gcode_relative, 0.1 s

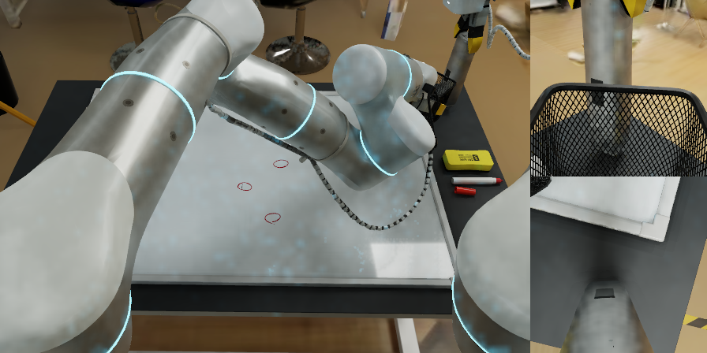R 997 -488 192, -6 -2 -100, 97 22 -6, 50. L 860 -370 138, 57 -62 -53, -73 -68 0, 78. Camera 59 30 833, 64 -2 -77, -3 -100 0

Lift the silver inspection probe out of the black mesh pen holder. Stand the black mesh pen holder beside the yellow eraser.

T1 G91 G1 X-0.2 Y-0.2 Z-2.4 A0.0 B0.0 C0.0 S9.4
T2 G91 G1 X-1.2 Y-23.8 Z-9.7 A-0.3 B0.0 C0.1 S36.7
